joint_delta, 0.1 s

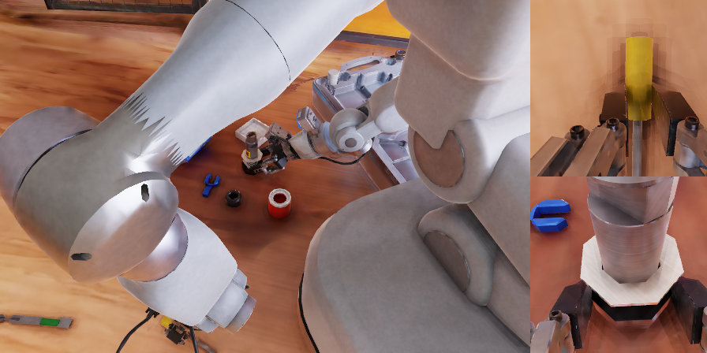R joints -37 85 -61 51 42 4 11, 391 203 15, 49 64 -60, 79 -61 -1, 52. L joints 114 -29 -1 -88 -97 -21 -18, 35 505 14, 31 23 -92, 61 -79 1, 18. Camera -350 484 867, 60 -26 -75, -40 -92 0

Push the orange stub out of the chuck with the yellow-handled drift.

R500500500501500498501459 L499502499500499504496482
